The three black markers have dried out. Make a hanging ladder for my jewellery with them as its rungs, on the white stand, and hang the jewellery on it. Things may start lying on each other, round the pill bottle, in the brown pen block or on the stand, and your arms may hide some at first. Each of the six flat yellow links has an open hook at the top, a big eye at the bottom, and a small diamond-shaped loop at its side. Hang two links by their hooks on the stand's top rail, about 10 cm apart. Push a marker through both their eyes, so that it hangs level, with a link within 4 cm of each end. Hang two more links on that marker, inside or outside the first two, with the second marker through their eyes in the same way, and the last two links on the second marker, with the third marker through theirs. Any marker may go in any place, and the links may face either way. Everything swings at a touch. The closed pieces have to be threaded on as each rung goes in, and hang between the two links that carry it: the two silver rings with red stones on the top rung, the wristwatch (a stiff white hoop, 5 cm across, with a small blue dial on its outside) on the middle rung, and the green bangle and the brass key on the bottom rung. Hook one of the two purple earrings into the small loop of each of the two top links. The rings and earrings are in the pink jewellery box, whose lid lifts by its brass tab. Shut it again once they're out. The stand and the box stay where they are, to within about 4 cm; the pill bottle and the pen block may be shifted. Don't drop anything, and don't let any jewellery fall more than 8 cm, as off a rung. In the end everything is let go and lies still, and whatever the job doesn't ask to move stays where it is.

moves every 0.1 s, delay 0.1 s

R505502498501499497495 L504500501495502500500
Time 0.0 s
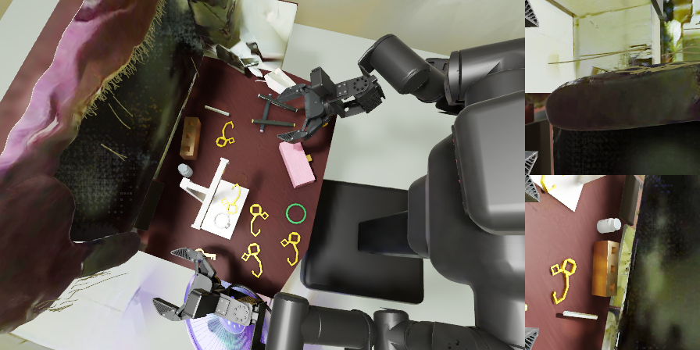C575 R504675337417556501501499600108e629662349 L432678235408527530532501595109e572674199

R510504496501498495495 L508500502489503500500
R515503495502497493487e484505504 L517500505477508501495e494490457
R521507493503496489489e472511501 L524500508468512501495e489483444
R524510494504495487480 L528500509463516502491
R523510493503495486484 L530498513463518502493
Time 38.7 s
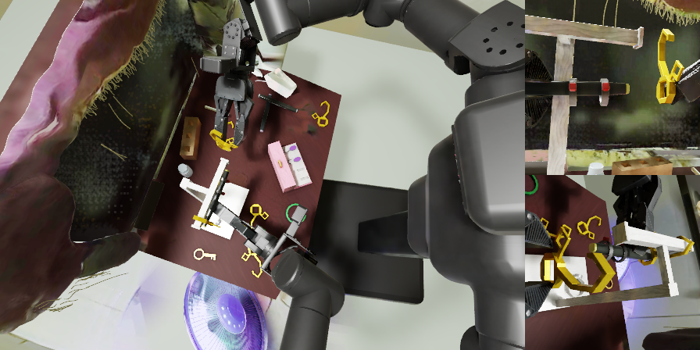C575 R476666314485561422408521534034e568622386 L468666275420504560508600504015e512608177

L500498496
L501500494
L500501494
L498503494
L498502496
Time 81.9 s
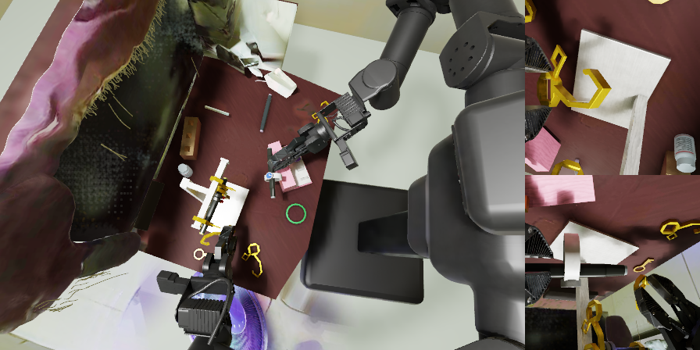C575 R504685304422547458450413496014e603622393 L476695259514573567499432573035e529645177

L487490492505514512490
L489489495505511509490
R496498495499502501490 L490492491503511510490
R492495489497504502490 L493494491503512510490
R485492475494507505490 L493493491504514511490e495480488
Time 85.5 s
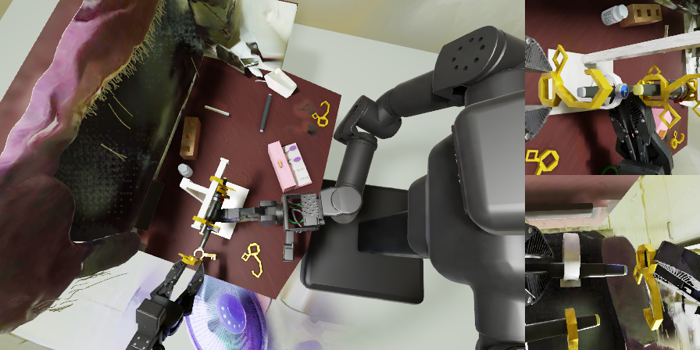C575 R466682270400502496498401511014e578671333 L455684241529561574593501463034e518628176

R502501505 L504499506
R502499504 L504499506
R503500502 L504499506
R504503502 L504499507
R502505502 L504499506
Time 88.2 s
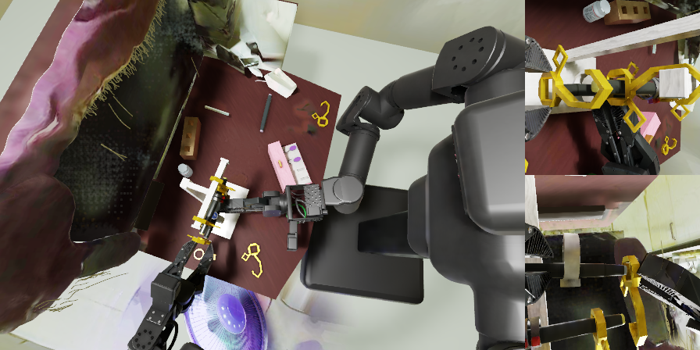C575 R469683276400502496498401511014e580670340 L461682252526561575594502465034e521627171

L504502508
L505502510
L504502510
L504502510
L504501510
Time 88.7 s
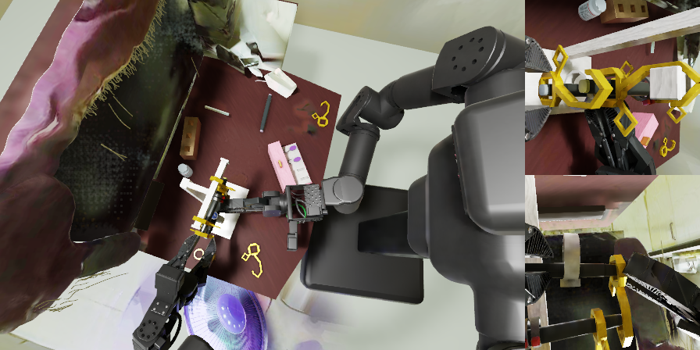C575 R469683276400502496498401511014e580670340 L462682256526561575594502466034e521627171

L504501509
L503501505
L502501503
L501501503
R499501500 L501502502
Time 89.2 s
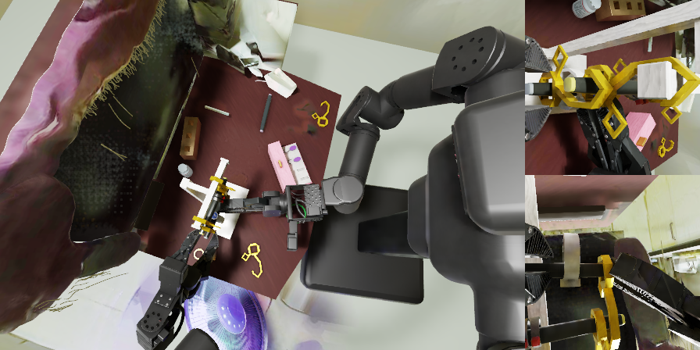C575 R469683276400502496498401511014e580670340 L463683259526561575594502466034e521628171

R499501500502500500490 L501503502
R500502500505500498490e490496503 L500506501500500499490
R500503499507500498490e488495503 L500507501
R499501498505499499490 L500505500
R500501499503499499490 L500503500
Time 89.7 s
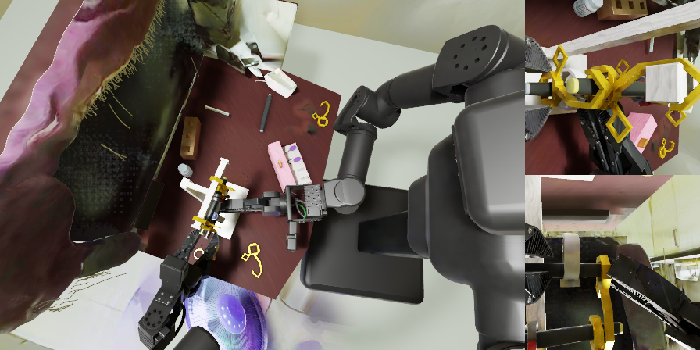C575 R469684276400504496496400505014e577669340 L463684260526561575594501466034e521629172

R500501501503500499490 L500503500
L500502500
hold
hold
hold
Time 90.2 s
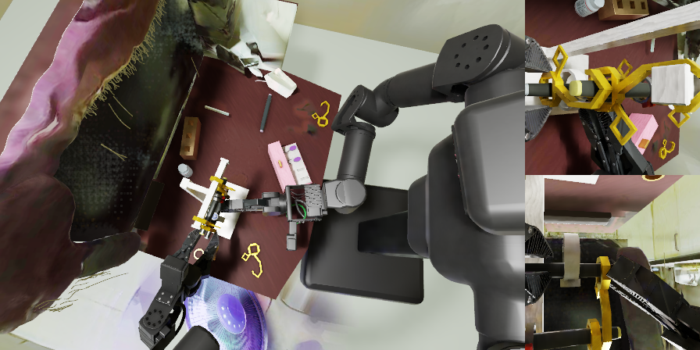C575 R469684276400505496495400502014e576668340 L463685260526560575594501466034e521629173

R500500500500500500514 L501501500499500499514
R500500500500500500511 L501501500499500499511
R500500500500500500509 L500501500500500500509
hold
hold
hold
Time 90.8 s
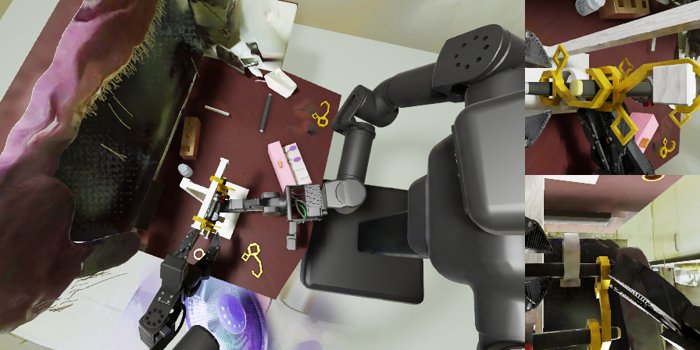C575 R468684276400505496495400502024e576668340 L463685260527561575594501466043e521629173

hold
R502500499 L499500499
R505500498499500498500 L499499497
R513499495498500496500 L497499488
R519497491497499495500 L495499480
R528497488496499491500 L493500472
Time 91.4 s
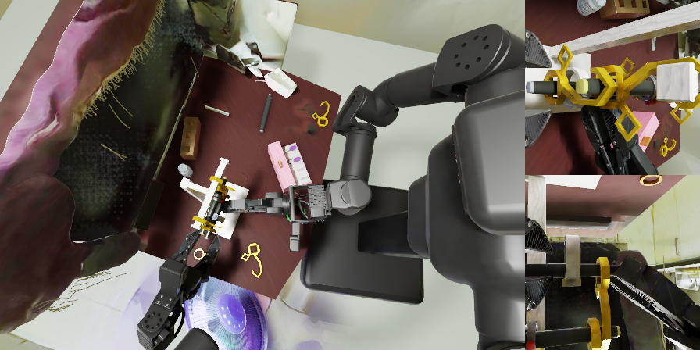C575 R473684275401510496490401504024e577668341 L462685256527561575594501465043e521629172

R535495487495499488500e510504498 L493499470
R534493493493495487500e518501513 L494499476
R532500503492492486500 L496499484
R525499523492489486500 L499499493
R522499531491485485500 L500499497
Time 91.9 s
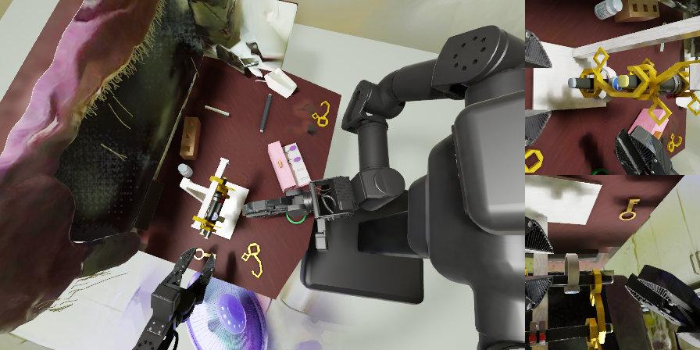C575 R489684274407533483464407512024e584663353 L460685246527561575594501466043e522628170

R521496543491486483500e537452580
R523494547491486481500e538437576
R525495549493489478500
R524495552496493477500
R524497548498499477500
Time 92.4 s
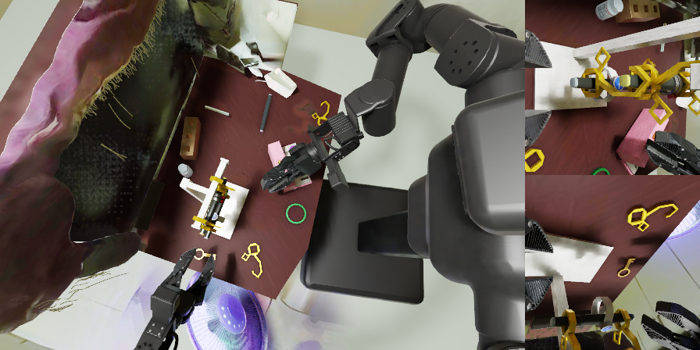C575 R501687292431559458431429513024e596641383 L460685246527561575594501466043e522628170

R524500547500504476500
R525503536501510477500
R521504531502516479500
R519505517501518482500
R513502512501518486500
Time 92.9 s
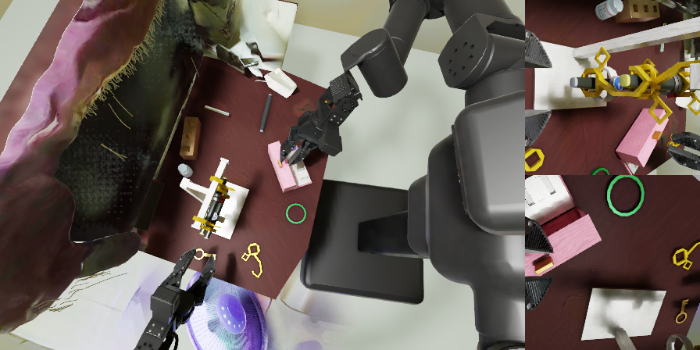C575 R515691313457584467411465528024e598625392 L460685246527561575594501466043e522628170

R510501503500515490500
R506500502500513493500
R504500500499511494500
R500499504501510496500e466482505
R498498507502512496500e464478505
